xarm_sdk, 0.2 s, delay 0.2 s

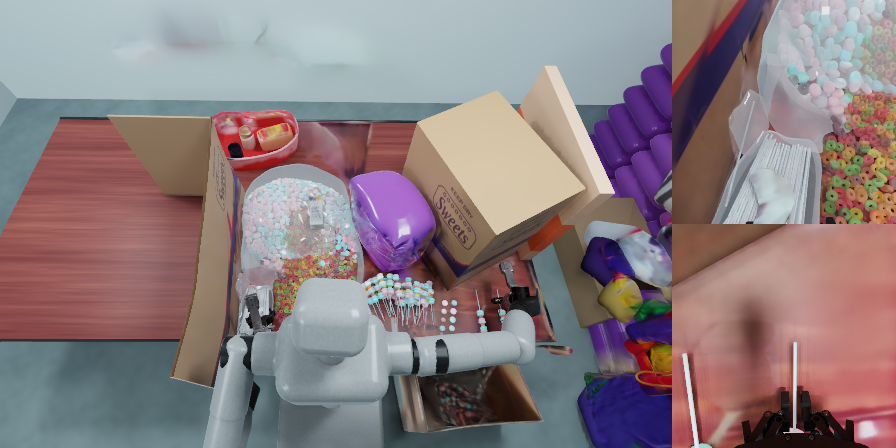R 306 -702 26, 26 -17 -95, -1 -98 17, 11. L 211 276 107, 67 22 -71, 30 -95 0, 70. Camera -140 4 1467, 48 -1 -87, 1 -100 2
right.set_servo_cartesian([305.5, -702.4, 25.8, 169.7, -14.9, 2.0])
right.set_gripper_position(130)
left.set_servo_cartesian([210.5, 276.5, 107.2, -179.7, -44.6, 17.5])
left.set_gripper_position(841)

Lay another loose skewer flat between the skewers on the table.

right.set_servo_cartesian([295.3, -691.0, 56.5, 169.8, -14.9, 2.1])
right.set_gripper_position(142)
left.set_servo_cartesian([210.5, 276.4, 107.4, -179.8, -44.6, 17.5])
left.set_gripper_position(848)
